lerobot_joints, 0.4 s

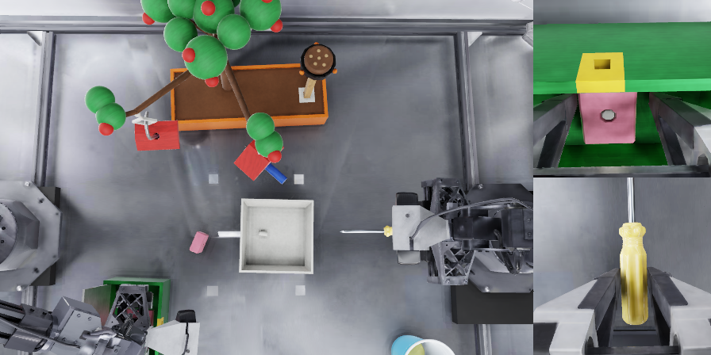R joints -2 -38 52 0 59 -2, 8 -249 161, -1 28 -96, 100 1 0, 18. L joints -31 8 38 -3 48 -26, -158 213 28, 0 8 -100, -100 4 0, 51. Camera -6 -5 883, 14 -2 -99, 0 -100 2
{"right_j1.pos": -2.3, "right_j2.pos": -37.6, "right_j3.pos": 51.9, "right_j4.pos": 0.1, "right_j5.pos": 59.0, "right_j6.pos": -2.4, "right_grip.pos": 31, "left_j1.pos": -31.0, "left_j2.pos": 7.9, "left_j3.pos": 37.7, "left_j4.pos": -2.7, "left_j5.pos": 48.2, "left_j6.pos": -26.2, "left_grip.pos": 90}

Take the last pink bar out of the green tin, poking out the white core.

{"right_j1.pos": -2.3, "right_j2.pos": -37.6, "right_j3.pos": 51.9, "right_j4.pos": 0.1, "right_j5.pos": 59.0, "right_j6.pos": -2.4, "right_grip.pos": 6, "left_j1.pos": -30.9, "left_j2.pos": 7.9, "left_j3.pos": 37.8, "left_j4.pos": -2.6, "left_j5.pos": 48.2, "left_j6.pos": -26.1, "left_grip.pos": 45}
